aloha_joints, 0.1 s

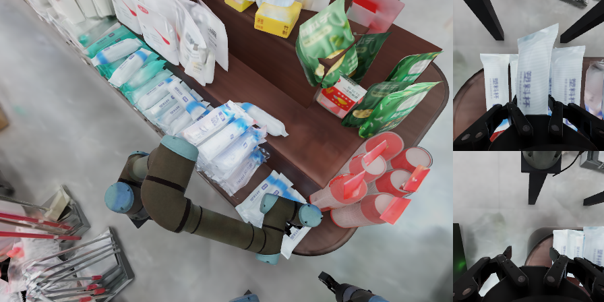R joints 61 -106 133 -117 -90 -29, 352 -428 240, 0 0 -100, 0 100 0, 88. L joints 28 -50 81 -115 -87 -61, 451 -144 124, 0 13 -99, 0 99 13, 68. Camera 236 -54 1188, 22 29 -93, 71 -71 -5
[0.490, -0.874, 1.414, -2.012, -1.513, -1.068, 0.78, 1.065, -1.856, 2.321, -2.043, -1.578, -0.498, 1.00]

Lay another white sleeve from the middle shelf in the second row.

[0.511, -0.860, 1.422, -2.033, -1.511, -1.048, 0.33, 1.065, -1.856, 2.321, -2.043, -1.578, -0.498, 1.00]
